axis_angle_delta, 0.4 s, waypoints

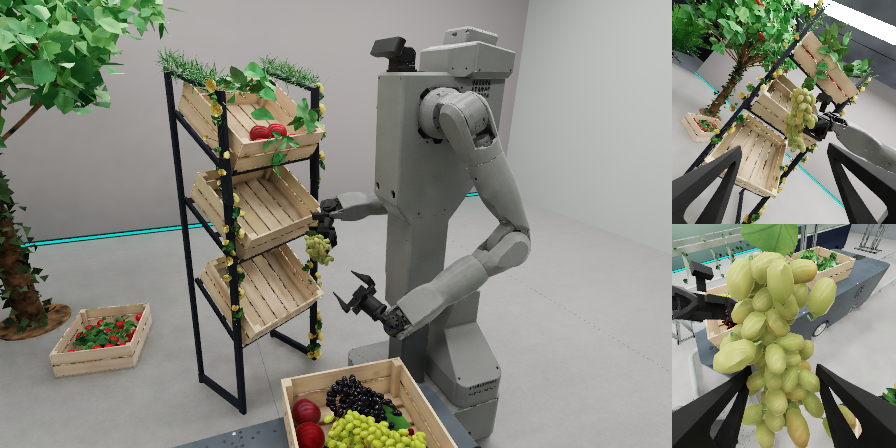R 360 -83 859, 45 76 -47, 84 -54 -7, 68. L 335 134 823, 47 -81 35, -76 -17 63, 89. Camera 750 1244 1466, -31 -89 -34, -95 33 0

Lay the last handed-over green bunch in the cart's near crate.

right position: 0.5 6.8 -3.0; rotation: 0.40 0.89 0.21 16.7; gripper: 5.2
left position: 1.4 -1.7 1.5; rotation: -0.97 -0.22 0.03 2.7; gripper: 9.0
